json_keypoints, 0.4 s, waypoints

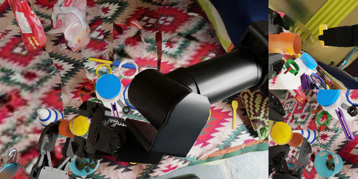R 314 111 267, 42 49 -76, -88 41 -23, 51. L 339 164 184, 89 -46 -1, -32 -61 -72, 39. Camera 158 6 865, 34 -8 -94, -23 -97 0
{"right": {"points": [262.5, 52.3, 359.0, 344.9, 96.4, 275.7, 282.2, 125.4, 259.3]}, "left": {"points": [231.9, 218.3, 185.2, 329.1, 145.3, 162.5, 348.4, 181.9, 205.3]}}

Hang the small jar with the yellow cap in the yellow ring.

{"right": {"points": [265.7, 55.7, 352.9, 329.3, 108.0, 264.5, 303.7, 119.8, 257.7]}, "left": {"points": [235.4, 208.5, 185.4, 341.4, 151.3, 184.1, 347.0, 164.9, 197.6]}}
